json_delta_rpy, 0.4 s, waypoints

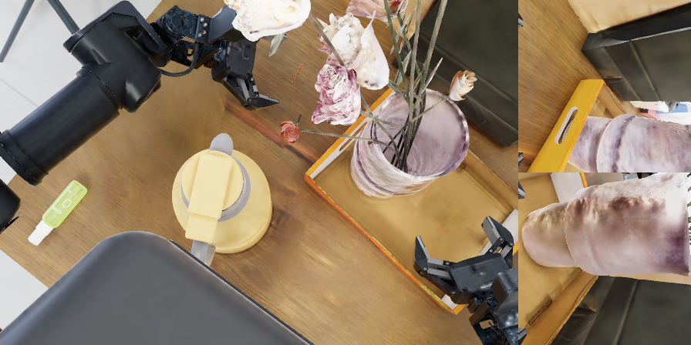R 393 -190 108, 58 72 -38, 78 -62 0, 107. L 445 158 107, 42 -76 -49, -87 -49 1, 107. Camera 162 6 902, 15 11 -98, 59 -81 0

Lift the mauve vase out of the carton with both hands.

{"right": {"position": {"x": 24.3, "y": 30.1, "z": -21.4}, "rotation": {"roll": -3.3, "pitch": 2.6, "yaw": 24.0}}, "left": {"position": {"x": -11.8, "y": -112.5, "z": -21.1}, "rotation": {"roll": -1.8, "pitch": -1.4, "yaw": -25.3}}}
